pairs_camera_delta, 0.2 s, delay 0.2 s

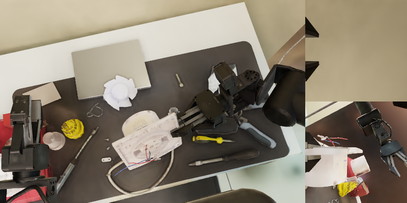R 55 67 700, -87 49 -2, -41 -71 57, 10. L -233 6 543, -5 -98 17, 0 -17 -99, 40. Camera 789, 0 -25 -97

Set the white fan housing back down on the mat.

R: position x=-1 y=+3 z=+2 rotation rx=-0.1 ry=+0.0 rz=+0.0 grip=-10 | L: position x=+0 y=+0 z=+0 rotation rx=+0.1 ry=+0.0 rz=+0.0 grip=-1
